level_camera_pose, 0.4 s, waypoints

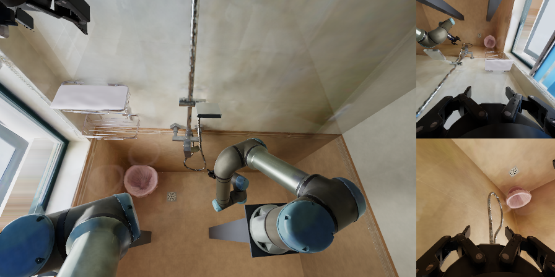R 192 1280 441, -51 65 56, -71 5 -70, 88. L -253 261 356, -4 87 48, -100 -1 -7, 88. Camera 700, 11 88 45, 99 -13 0
R548820360449565556429505430088 L437565339496587548400499493088

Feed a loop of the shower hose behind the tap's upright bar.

R546822357447562559432511427088
